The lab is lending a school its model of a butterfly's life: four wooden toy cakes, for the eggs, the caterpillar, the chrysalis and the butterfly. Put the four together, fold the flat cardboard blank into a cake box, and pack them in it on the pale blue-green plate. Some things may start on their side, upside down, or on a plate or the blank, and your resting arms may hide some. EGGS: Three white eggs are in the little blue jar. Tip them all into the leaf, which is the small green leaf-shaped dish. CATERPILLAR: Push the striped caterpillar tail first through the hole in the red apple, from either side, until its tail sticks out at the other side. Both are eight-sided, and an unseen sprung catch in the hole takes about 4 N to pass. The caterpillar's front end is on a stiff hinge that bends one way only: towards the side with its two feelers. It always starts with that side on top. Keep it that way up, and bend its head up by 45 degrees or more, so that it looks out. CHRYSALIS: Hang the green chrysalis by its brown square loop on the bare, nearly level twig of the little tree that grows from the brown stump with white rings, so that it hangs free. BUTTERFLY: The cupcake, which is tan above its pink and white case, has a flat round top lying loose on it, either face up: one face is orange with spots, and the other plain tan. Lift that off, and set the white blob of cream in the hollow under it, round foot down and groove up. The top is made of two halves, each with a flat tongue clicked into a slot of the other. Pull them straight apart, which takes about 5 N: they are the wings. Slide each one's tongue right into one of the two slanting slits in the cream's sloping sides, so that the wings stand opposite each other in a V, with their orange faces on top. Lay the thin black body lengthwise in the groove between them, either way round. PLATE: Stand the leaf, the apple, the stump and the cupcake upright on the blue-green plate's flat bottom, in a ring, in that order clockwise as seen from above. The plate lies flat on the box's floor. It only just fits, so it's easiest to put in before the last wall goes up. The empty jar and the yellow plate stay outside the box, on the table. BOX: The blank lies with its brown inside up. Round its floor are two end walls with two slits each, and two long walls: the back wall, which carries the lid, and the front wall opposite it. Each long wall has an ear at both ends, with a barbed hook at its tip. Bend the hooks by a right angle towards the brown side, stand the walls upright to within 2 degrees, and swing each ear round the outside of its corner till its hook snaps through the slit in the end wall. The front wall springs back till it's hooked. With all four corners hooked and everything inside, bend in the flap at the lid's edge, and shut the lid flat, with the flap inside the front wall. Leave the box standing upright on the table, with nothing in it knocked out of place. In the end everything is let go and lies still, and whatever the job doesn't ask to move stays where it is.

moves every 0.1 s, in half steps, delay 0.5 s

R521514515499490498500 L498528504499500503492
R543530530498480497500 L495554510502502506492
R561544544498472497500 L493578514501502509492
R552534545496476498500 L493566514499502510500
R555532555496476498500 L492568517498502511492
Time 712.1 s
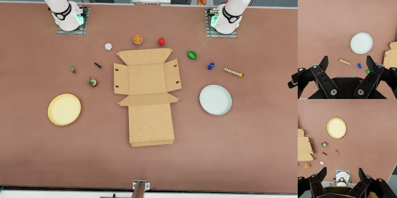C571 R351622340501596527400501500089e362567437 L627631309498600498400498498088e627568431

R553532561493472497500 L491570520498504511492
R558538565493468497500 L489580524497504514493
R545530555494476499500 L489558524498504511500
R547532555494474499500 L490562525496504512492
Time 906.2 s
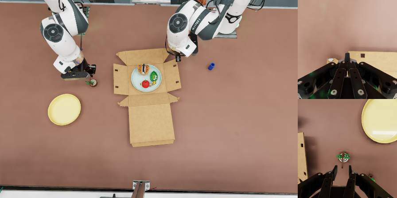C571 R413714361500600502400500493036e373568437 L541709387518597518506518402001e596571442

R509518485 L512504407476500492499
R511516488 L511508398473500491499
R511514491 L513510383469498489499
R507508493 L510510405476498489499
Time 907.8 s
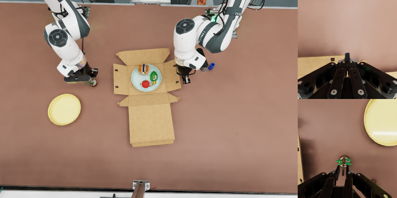C571 R415718358500600500400500494006e374570432 L549709342519595475510473404001e589576436

R498436504 L478550450495504492499
R498428504 L473530458496504493499
R516414506502488499495 L467516464498504494499e457542497
R534410509503476498495 L466510469e460538500
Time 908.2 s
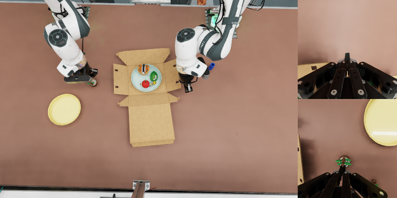C571 R415718358500600500400500494005e374570433 L551717335521593470511467406001e583581434

R540422510502474496495 L473510472498504494499
R558440508504466495495 L476506477499506491499
R569460508505456497495 L478502481501506490499
R581478507505448497495 L481500481501504490499
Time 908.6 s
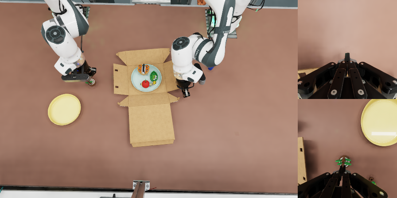C571 R414709358498600499400498493005e374567439 L548723331522592468512465407000e577587432

R587488506507446496495 L481500481501504490499
R590494504507444496495 L479500482501504490499e464530511
R590500499508442497495 L478502484501504490499e463532512
R591504494508442497495 L485506484501506490499
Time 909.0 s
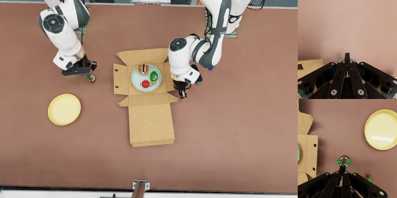C571 R420700358498600498402498479005e374565444 L545723330521592468512465407000e575588432

R590506492506442498495 L489506483500506488499
R589506490506442501495 L495508482500506488499
R589506490506442501495 L500506481500504488499
R589504490506440501495 L501506483501504490499
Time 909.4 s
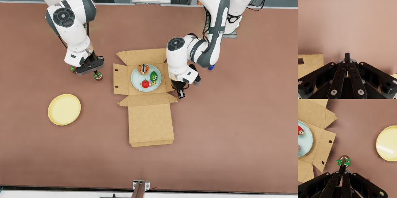C571 R433697360499600498413498450005e376566444 L542722330520593468513466407000e574589433

R589504490506440498495 L501504483501504490499
R589504490506440498495 L499504484499504491499
R589504490507442500495 L497504488498504494499
R589504490506442501495 L498504494
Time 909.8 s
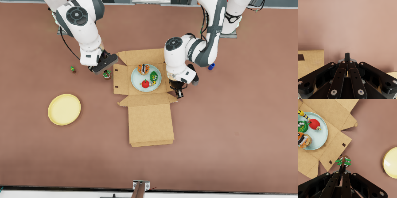C571 R443696360499600498428498431005e378567440 L541722330520593468512465407000e572590433

R592504491506442501495
R593506490506440498495 L512494504e501494509
R592506491506440498495 L524486508e509484513
R588512493506450498495 L525466517
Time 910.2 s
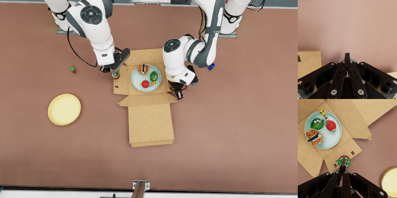C571 R455695360500600498450498413005e381570435 L541722328524592468509465407000e571592433

R578518495507462500495 L523456528
R570522498506472501495 L517452537
R556522498506480501495 L514454544505498504499
R544522498504486500495 L514458544505498504499
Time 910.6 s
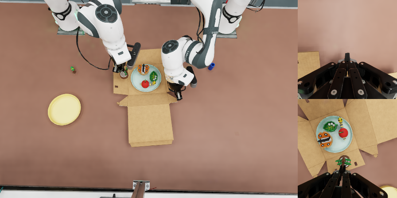C571 R466694360500600498477498403005e385573430 L541722327524591467508464407000e569593434

R534520497506490498495 L515462542505498504499
R527518497504492500495 L516468540505498504499
R526516495504494500495 L517470537505500504499
R525516498504494500495 L515472535
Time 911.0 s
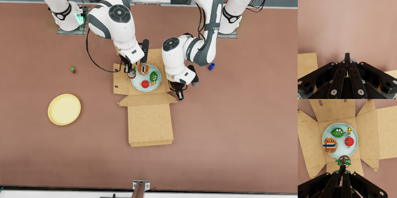C571 R476695361499600498492498400005e388577426 L542717327525590465507462408000e569591437

R525516498504494500495 L517472534
R525518498504496500495 L517472534
R519516497 L518476531e529468515
R517514496 L518482529e528472513
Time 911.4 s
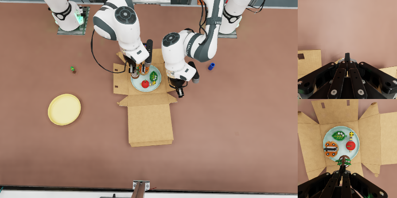C571 R479697361500600498494498400005e390579424 L541713329525591466508463407000e571588439

R513512494 L519488526
R510510494 L517492527
R510510494 L517494527
R510510494 L518494524
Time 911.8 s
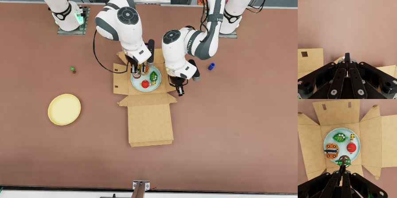C571 R481698362500600498495498400005e391580423 L541710330524591466509463407000e572587440

R509510496 L514492522
R508508497 L510490515
R507504500 L503490508
R504500502 L499494503
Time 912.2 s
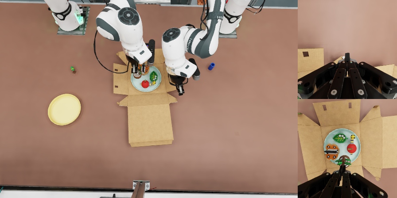C571 R481698362500600499495499400005e391581423 L541710331525591466508463407000e573586442

R501496502 L496498498
R499496503 L495504496
R497496502 L494506494
R496498500 L494506494
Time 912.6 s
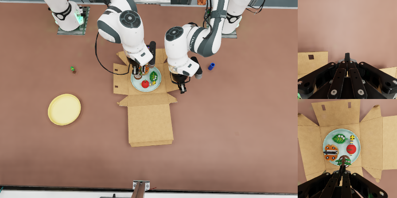C571 R483700361500600500495500400005e392582421 L544709334524592468509466407000e575584442

R494498502 L497506492
R494498502 L499504491
R494498502 L500504493
R494498502 L502504492
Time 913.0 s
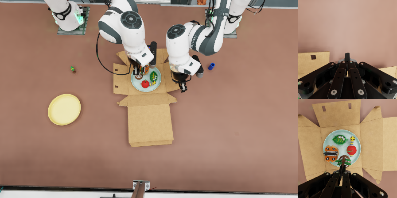C571 R483700361500600500496500400005e392583420 L544708334523592468508466406000e577583442

R494498502 L502506492
R494498502 L500504493
R494498502 L500504493
R496498500 L500502493
